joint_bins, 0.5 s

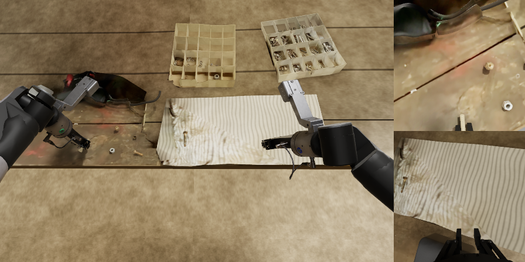R joints 70 58 -72 -99 127 52 -43, 505 -185 111, 40 28 -87, 24 -95 -20, 20. L joints -98 41 129 -58 -83 55 -29, 539 359 18, 9 -4 -100, -46 -89 -1, 11. Camera 156 -7 858, 46 2 -89, 1 -100 -2

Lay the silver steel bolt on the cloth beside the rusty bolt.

128 128 128 128 128 128 128 71 117 123 139 118 152 113 104 14
